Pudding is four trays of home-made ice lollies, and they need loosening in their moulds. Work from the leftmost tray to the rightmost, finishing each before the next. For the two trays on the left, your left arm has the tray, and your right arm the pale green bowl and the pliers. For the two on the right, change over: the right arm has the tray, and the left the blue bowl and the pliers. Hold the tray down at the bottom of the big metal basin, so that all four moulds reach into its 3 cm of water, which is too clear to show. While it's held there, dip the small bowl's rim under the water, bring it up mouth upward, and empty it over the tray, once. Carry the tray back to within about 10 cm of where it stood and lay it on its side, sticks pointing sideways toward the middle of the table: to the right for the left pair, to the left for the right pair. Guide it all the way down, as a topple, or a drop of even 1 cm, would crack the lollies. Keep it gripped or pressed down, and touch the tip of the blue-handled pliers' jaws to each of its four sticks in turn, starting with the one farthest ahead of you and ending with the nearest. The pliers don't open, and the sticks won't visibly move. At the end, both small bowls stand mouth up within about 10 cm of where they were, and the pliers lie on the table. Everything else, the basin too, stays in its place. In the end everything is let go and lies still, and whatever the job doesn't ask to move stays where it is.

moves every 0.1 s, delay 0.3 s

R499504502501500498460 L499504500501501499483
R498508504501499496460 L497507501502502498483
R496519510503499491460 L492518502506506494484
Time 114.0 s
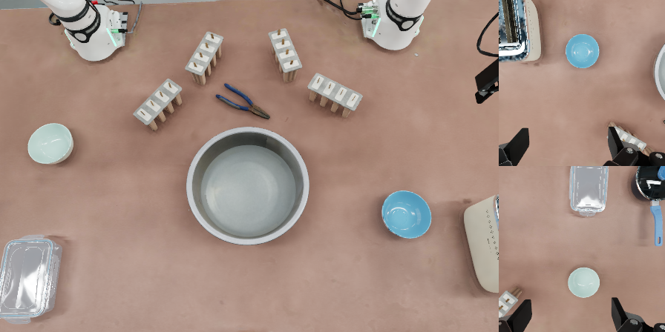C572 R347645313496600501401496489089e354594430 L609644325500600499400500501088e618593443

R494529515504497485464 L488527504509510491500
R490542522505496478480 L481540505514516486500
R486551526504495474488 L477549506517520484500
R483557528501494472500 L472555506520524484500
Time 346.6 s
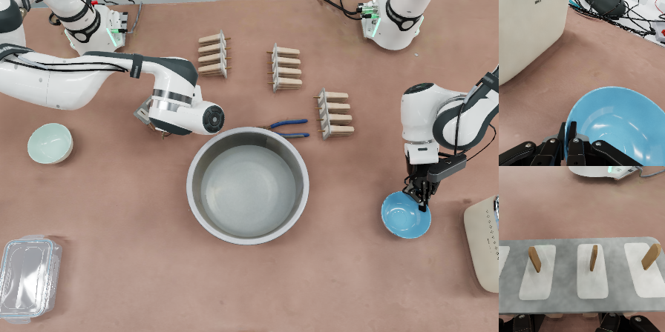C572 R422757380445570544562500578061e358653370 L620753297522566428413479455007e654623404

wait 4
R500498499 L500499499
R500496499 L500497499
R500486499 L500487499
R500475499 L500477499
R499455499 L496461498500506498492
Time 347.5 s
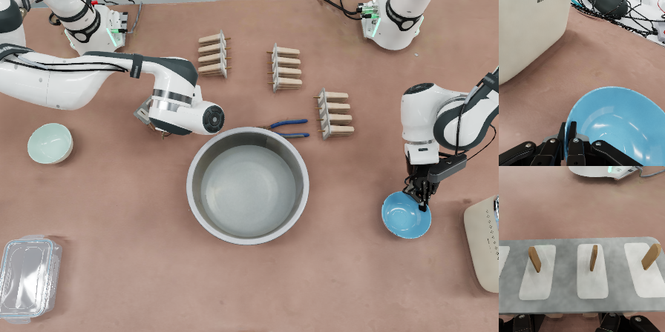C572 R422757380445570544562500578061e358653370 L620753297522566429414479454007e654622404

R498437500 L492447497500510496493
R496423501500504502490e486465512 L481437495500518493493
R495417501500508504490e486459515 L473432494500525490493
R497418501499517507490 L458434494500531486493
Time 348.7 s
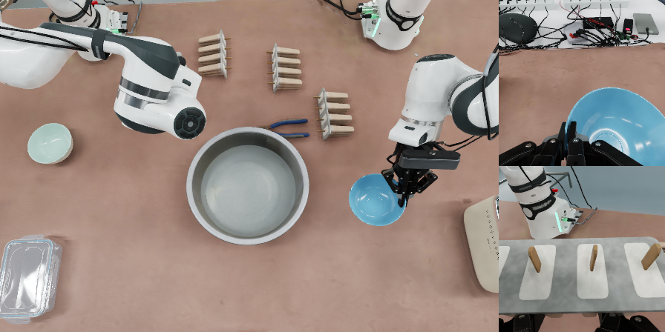C572 R430713379463563568592514536061e352639375 L587719294497570428400500505007e636606415

R561500439491549495490 L420477523497502484493
R560509436490546492490e490487508 L422483526496503483493
R558514435491545491490e492489507 L424488528495505483493
R554520434491544492490 L433495523494508484493
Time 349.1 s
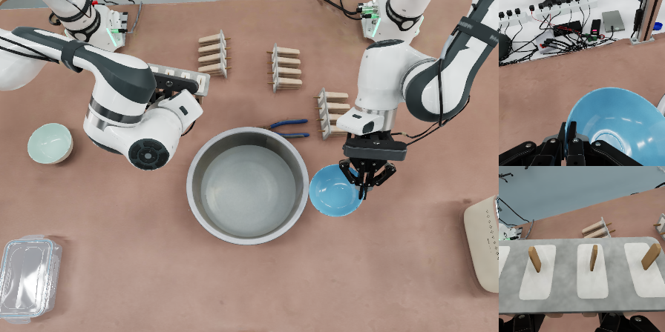C572 R447708366501568574597517483061e350637376 L561711298500570429402514513007e624603416

R549524435492543493490 L441502518494510485493
R543530435493544495490 L458507508496509488493
R539534435495545496490 L471508499496509491493
R534540438497546499490 L484506491497507494493
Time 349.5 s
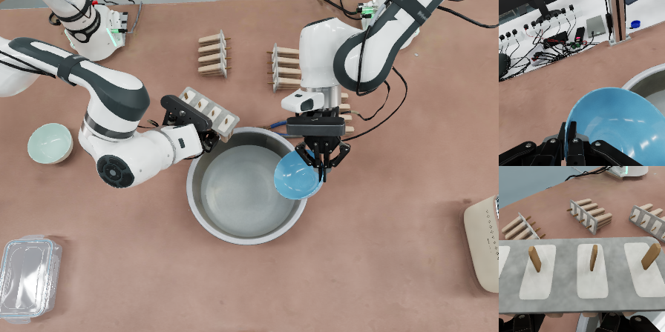C572 R469716343543572554577503436061e348638376 L535707309509565424407532517007e614604415

R530544441500546501490 L492503488498505496493
R523545451501540501490 L495499487498503497493
R517544459502535501490 L495497488497503498493
R510540471502525500490 L495496490497502498493
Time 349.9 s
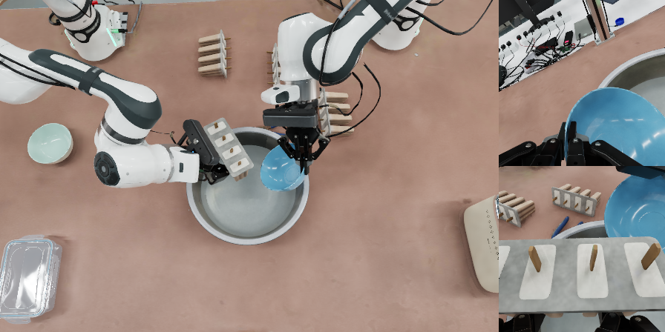C572 R480728326561574529545498411061e350640375 L529710311509563423410538521007e611605413

R505537479501517499490 L495496491497502498493
R502530484501510498490 L495498493498502499493
R500526485500507498490 L495499496
R501519485500505497490 L496500498
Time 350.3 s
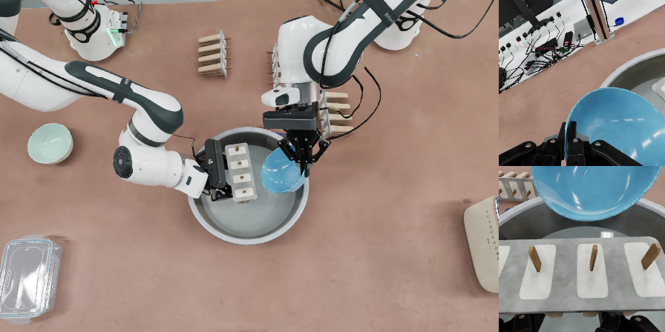C572 R485744317565576510515500401061e358644373 L530710310509563423411539522007e611606411

R502514485499504497490 L498500500
R503509486498503498490
R503507487497502498490
R502505487497502498490
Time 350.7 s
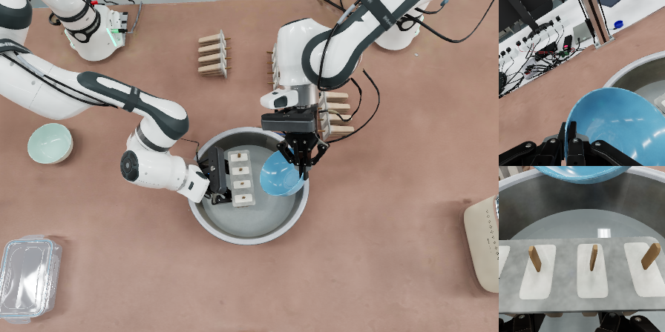C572 R485754317565576508510502401061e360649371 L528710308508562422411540523007e611607410

R501506488497502498490
R499506489497502498490 L502499500
R499507489498502499490 L502499500
R498506490 L502499500
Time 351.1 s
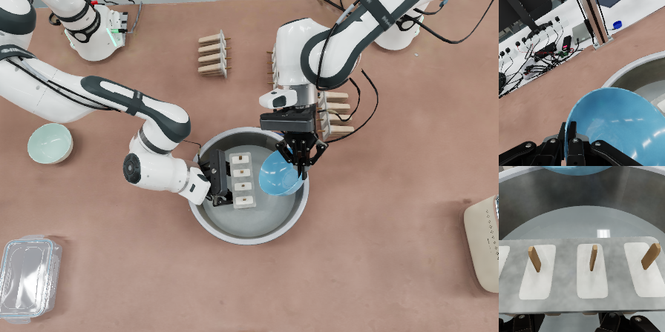C572 R486756316565575508509502400061e361651371 L528710308508562422411540523007e611608409

R498506490 L502499500
R498506490 L502499500
R498506490 L502499500
R498506491
R498506492
R498506493
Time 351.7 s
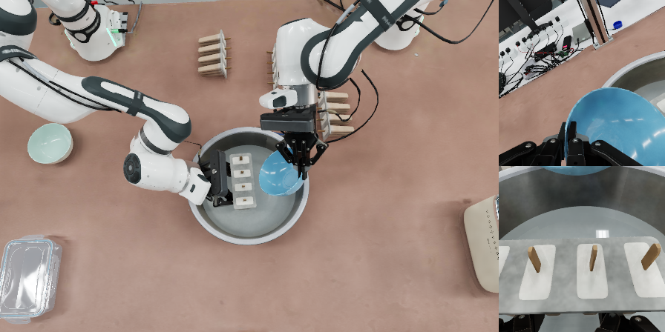C572 R486756316566575507509501400061e361651371 L528710308508562422411540523007e611608409

R498505494
R498505495
R498504496
R498504497
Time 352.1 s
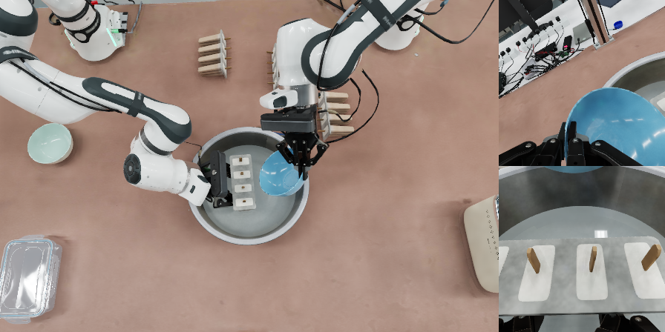C572 R486757315566575506509501400061e362652370 L528709308508562422411540523007e611608409

R498504498
R498504498
R498504498
R498504498
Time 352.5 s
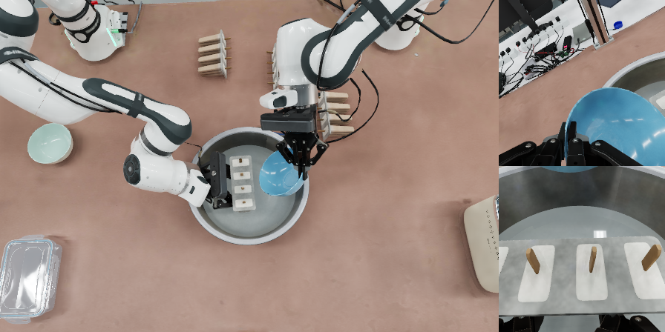C572 R486757314566575506508500400061e362652370 L528709308508562422411540523007e611608409

R498504498
R498504498
R498504498
R498504498
R498504499
R498504499
R498504499 L500503501500500498493
R498504499 L498507501499500496493
R498504499 L495516501498500491493
R498504499 L491525500497499487493
R498504499 L485538501497499485493
R498504499 L479549501498500484493
R498504499 L477554500499500487493
R498504499 L477557499500499489493
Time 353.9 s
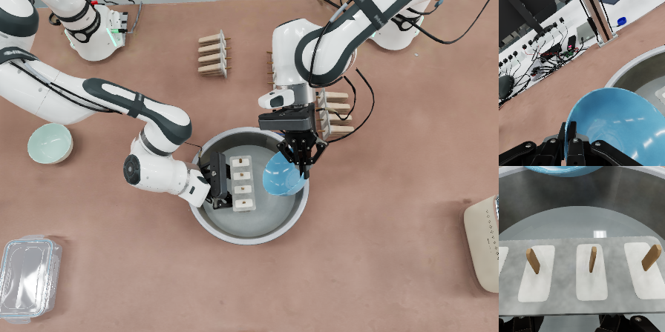C572 R486757314566575506508500400061e362652370 L529711309514558420415549521007e609609408

R498504499 L480553499500499492493
R498504499 L482548499500498494493
R498504499 L484539498500498495493
R498504499 L487531497499498497493
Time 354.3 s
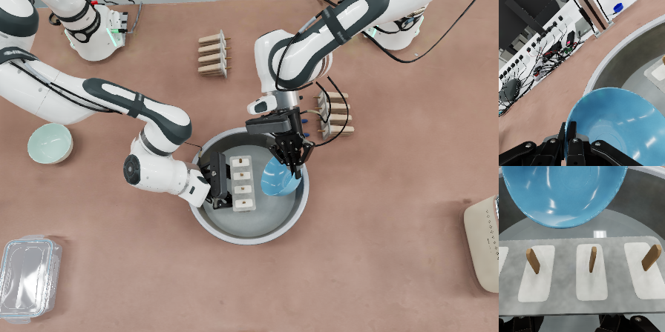C572 R486757314566575506508500400061e362652370 L525724312521554418423561520007e601617401

R498504499 L490522496500498500493
R498504499 L494516496501497503493
R498504499 L499509494503496507493
R498504499 L502505494505496511493
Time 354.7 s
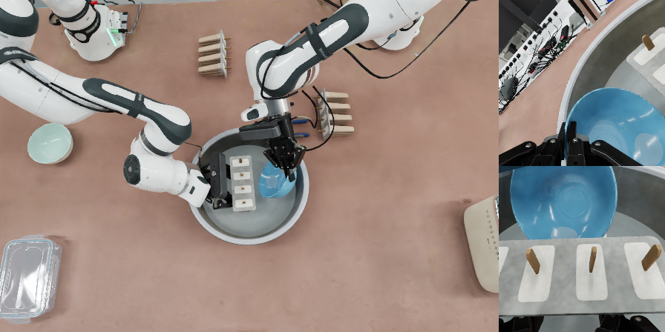C572 R486757314566575506508500400061e362652370 L522731313523553419425563520007e598622397

R498504499 L507496493506496514493e517488504
R498504499 L513485492505496515493e522480510
R498504499 L515473493504497514493
R498504499 L516465495502498514493
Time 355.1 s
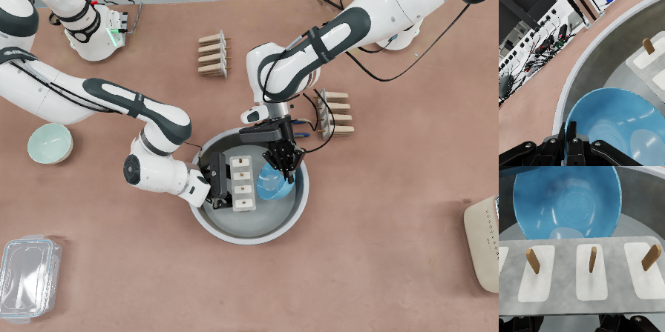C572 R486757314566575506508500400061e362652370 L522731311520557420421557521007e600622397

R498504499 L512467496503499518493
R498504499 L509471495504499523493
R498504499 L506478493507499530493
R498504499 L503482490509499534493
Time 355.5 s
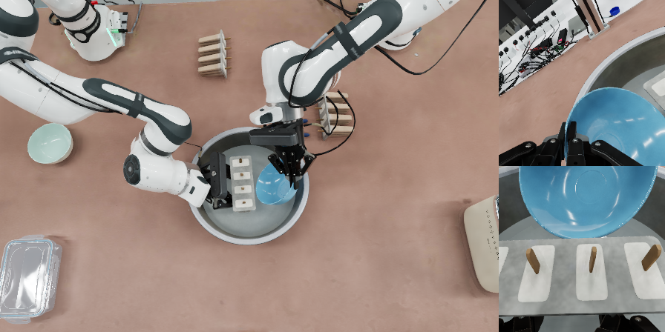C572 R486757314566575506508500400061e362652370 L525722306512560421414546522007e607617400

R498504499 L501484491510499535493
R498504499 L500484491511499533493
R498504499 L496482495507499524493
R498504499 L492478497503499515493
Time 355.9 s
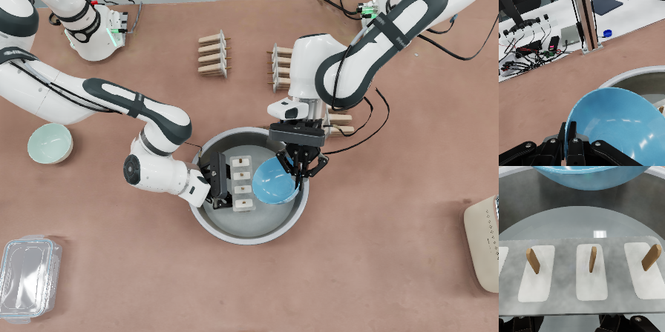C572 R486757314566575506508500400061e362652370 L526712302489565425404513526007e617611405

R498504499 L484469500494498500493
R498504499 L478459502487498489493
R498504499 L474447505479498478493
R498504499 L472440507474498470493
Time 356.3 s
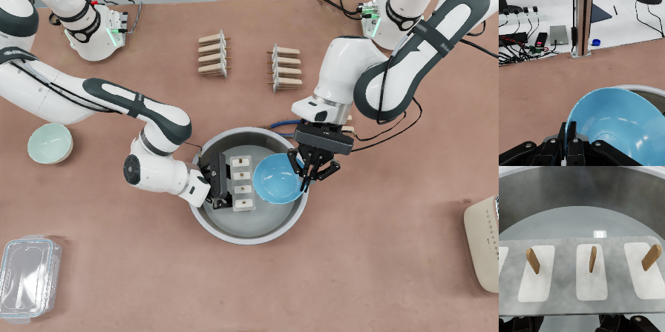C572 R486757314566575506508500400061e362652370 L527708301476566429404495528007e622610406

R498504499 L471439511472498466493
R498504499 L471443513471498464493
R498504499 L470454515471498465493
R498504499 L469465514471499466493
